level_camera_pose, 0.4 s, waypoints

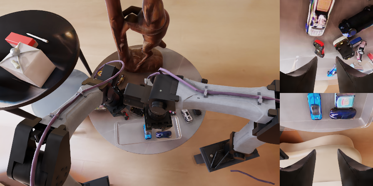R 60 604 144, 1 100 3, 99 -1 10, 38. L -67 690 243, 22 96 16, 80 -27 53, 33. Camera 738, 0 90 43, 100 0 0
R515651286501600503599499510038 L483673311522596516580473553033

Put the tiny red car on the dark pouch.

L483680309521597513580475554031
